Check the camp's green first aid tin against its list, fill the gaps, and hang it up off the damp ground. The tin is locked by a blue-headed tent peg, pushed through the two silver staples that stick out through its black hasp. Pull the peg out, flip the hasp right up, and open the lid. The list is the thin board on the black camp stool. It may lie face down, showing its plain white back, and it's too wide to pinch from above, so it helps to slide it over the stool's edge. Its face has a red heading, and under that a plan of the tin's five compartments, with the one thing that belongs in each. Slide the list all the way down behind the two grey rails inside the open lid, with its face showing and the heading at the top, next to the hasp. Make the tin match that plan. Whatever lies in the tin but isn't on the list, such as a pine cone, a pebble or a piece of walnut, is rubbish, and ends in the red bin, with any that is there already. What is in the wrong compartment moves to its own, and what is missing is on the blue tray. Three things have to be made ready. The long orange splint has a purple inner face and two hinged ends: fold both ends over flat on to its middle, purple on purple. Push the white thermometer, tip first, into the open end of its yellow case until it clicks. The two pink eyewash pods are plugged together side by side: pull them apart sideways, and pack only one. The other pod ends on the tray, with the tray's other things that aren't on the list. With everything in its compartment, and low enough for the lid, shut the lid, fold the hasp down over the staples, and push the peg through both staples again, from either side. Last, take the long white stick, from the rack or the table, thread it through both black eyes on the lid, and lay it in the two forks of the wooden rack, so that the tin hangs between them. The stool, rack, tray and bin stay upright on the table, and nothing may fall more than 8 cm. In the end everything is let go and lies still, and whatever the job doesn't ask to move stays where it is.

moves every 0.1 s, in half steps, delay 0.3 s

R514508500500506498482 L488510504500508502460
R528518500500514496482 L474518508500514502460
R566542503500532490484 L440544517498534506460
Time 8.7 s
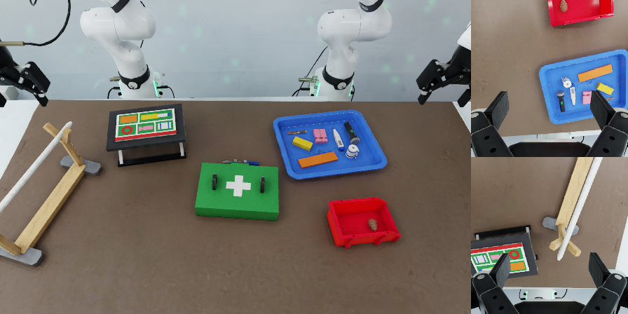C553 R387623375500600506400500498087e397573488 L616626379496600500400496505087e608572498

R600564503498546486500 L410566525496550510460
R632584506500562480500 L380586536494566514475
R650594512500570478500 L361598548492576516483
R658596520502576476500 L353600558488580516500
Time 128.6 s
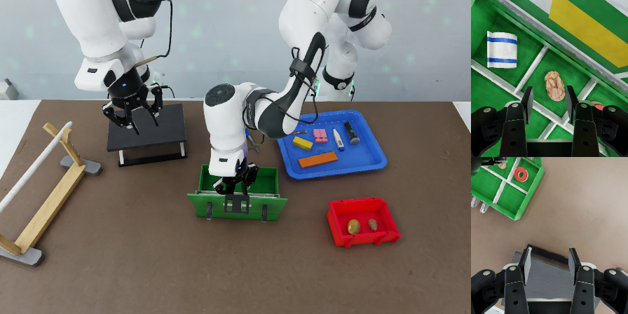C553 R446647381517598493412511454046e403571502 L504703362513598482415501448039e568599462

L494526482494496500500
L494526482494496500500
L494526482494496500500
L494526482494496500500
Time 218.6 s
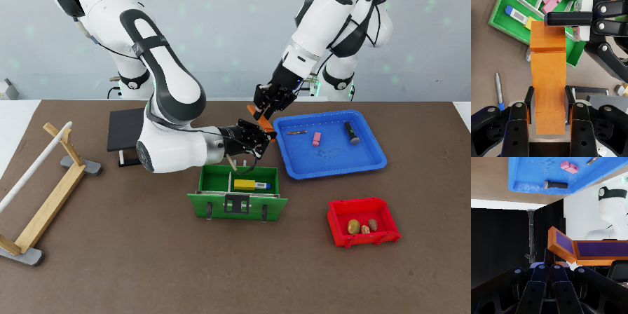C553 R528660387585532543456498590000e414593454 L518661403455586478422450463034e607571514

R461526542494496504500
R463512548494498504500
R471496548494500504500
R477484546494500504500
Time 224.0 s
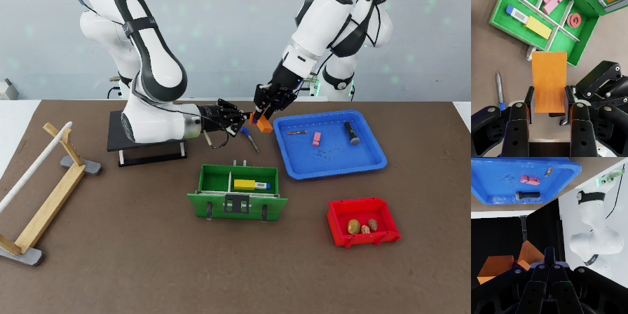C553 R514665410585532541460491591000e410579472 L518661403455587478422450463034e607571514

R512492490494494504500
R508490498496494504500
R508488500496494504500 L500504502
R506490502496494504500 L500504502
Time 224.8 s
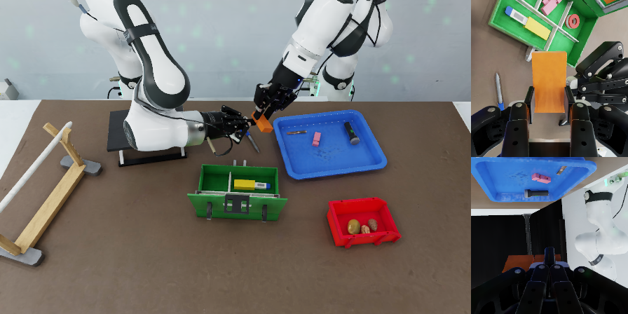C553 R516665405586532540460493591000e410582468 L518660403455586478422450463034e607571514

R506490504498494504500 L500504504
R506490504 L500504504
R506490504 L500504504
R506490504 L500504504
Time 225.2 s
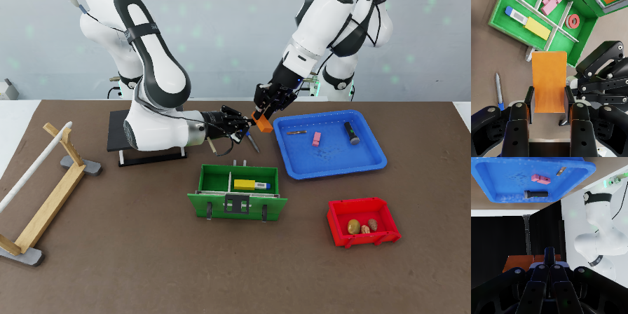C553 R516665405585533541459493591000e410582468 L518660403455586478422450463034e607571514

R506490504 L500504504
R506490504 L500504504
R506490504 L500504504
R498492500 L500504504
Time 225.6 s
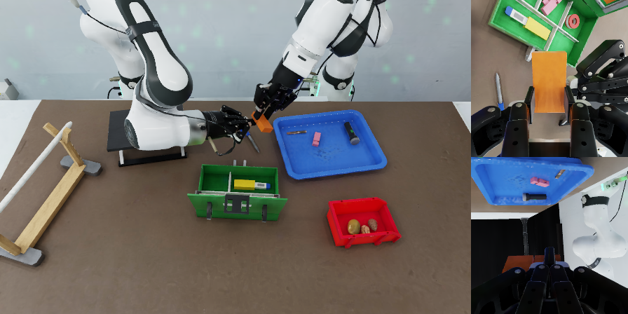C553 R516665405584535542458493590000e411582468 L518660403455586478422450463034e607571514

R492496496 L500504504
R468498488 L500504504
R442500477500500500500 L500504504
R402488471496502508500 L492514498502504494490
R366480468492502514500 L482524492500506490490
R332466474488504526500 L460544471500516478490
R314450486484504532500 L441556451498524470490
R306436496482506538500 L417574427499532460490
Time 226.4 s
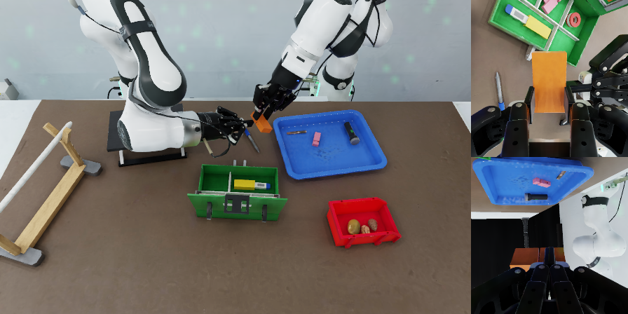C553 R511663401584536541458494590000e409581468 L518662404455587479421451463034e606571513

R304430503479506540500 L399590411501536454490
R306432508479506540500 L391600399505540452490
R306438508482506538500 L387604393507542452490
R318446508484506536500 L395594395509538456490
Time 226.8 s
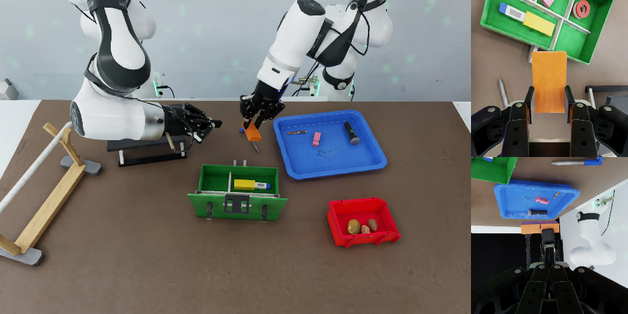C553 R488655394578550537459495591000e405577476 L510672402467593483410464475034e598573502

R330454504486506532500 L403582401509534460490
R366468506490504524500 L427554419504524470490
R398482511494504518500 L449530431502518478490
R434498515498502512500 L477502446498510486490
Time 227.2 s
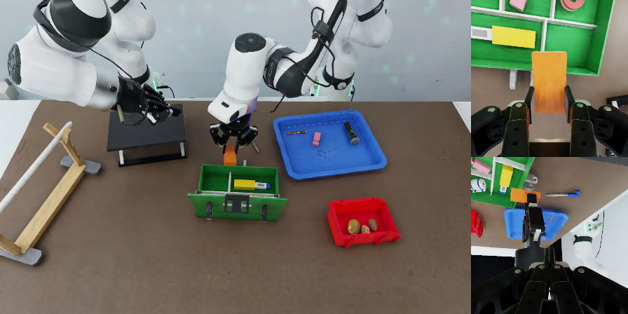C553 R462643392568568529462498593000e402573488 L495689392488599492401488496034e583582478

R456510517500500508500 L499482456496506492490
R470516520 L510478464496504494490
R472516520 L516478470496504494490
R474514520 L516478472496504494490
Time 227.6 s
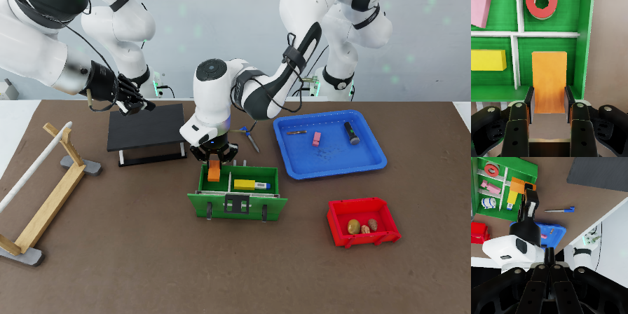C553 R450638391562575524464500593000e401572492 L485698387497600496400497504034e572594466

R474514520 L516480472494502496490
R476512518 L512482476
R482510516 L508490486
R490508514 L504494496
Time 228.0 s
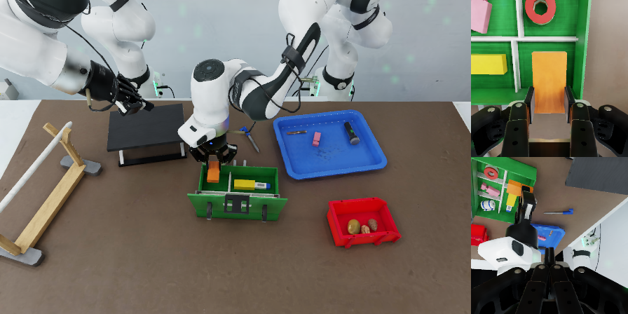C553 R449638391561575524464499593000e401572492 L485697385498600496400499505034e572595465

R496504512
R500500508
hold
hold
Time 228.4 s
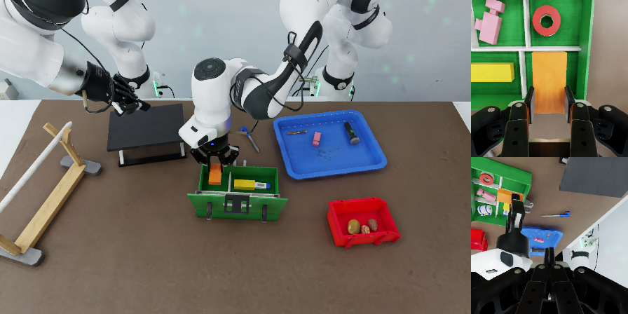C553 R446640393561575525465497594000e400572493 L487695382499600494400499506034e572595465

R500502494
R500502492
R500502492
R500502492
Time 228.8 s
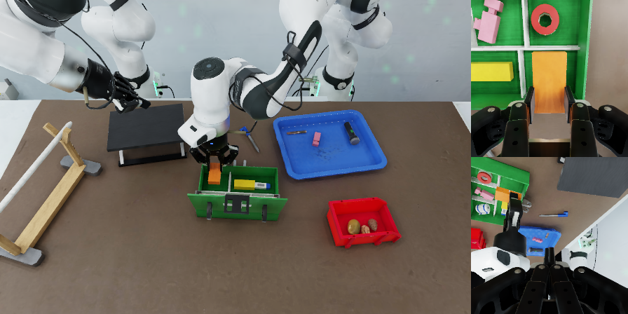C553 R446639394560576525464498593000e401571495 L486695383499600494400500506034e572595465

R502502492
R502502494
R502502494
R502502496
R502502496
